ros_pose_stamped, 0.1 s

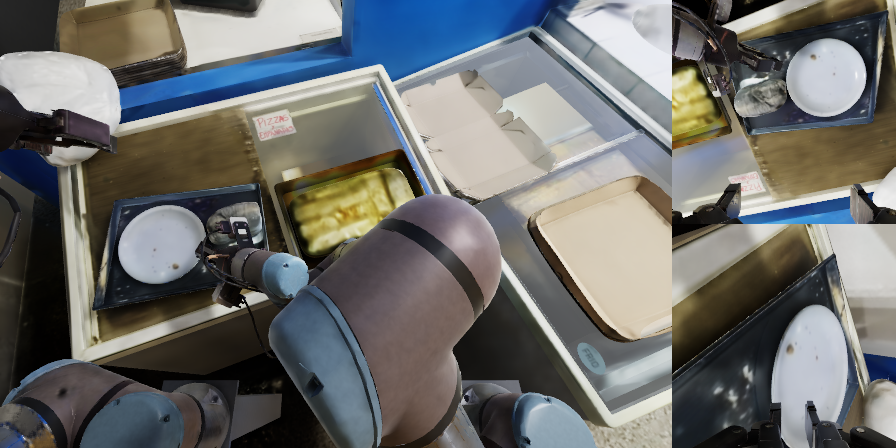R 349 326 66, 36 76 -54, 13 53 84, 21. L 367 370 425, 48 -1 -88, -1 100 -2, 88. Camera 65 9 753, 48 0 -88, 0 -100 0
right_pose: {position: {x: 0.3492, y: 0.3263, z: 0.0657}, orientation: {x: 0.146, y: 0.865, z: 0.463, w: 0.130}}
right_gripper: {position: 0.0214}
left_pose: {position: {x: 0.3672, y: 0.3700, z: 0.4252}, orientation: {x: -0.004, y: 0.969, z: -0.007, w: 0.247}}
left_gripper: {position: 0.0876}

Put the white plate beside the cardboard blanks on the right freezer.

right_pose: {position: {x: 0.3481, y: 0.3383, z: 0.0478}, orientation: {x: 0.139, y: 0.843, z: 0.501, w: 0.137}}
right_gripper: {position: 0.0206}
